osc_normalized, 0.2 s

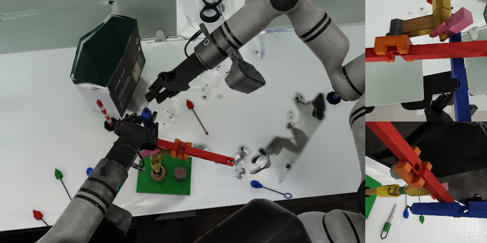R 414 -83 355, 14 77 -62, 12 61 79, 30. L 367 -36 397, 49 -80 -34, 86 51 4, 14. Camera 124 49 1017, 30 -20 -93, -57 -82 0

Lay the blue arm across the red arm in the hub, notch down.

[0.000, 0.000, 0.000, 0.000, 0.000, 0.000, 0.05, -0.070, -0.023, 0.006, 0.172, -0.084, -0.138, 1.00]
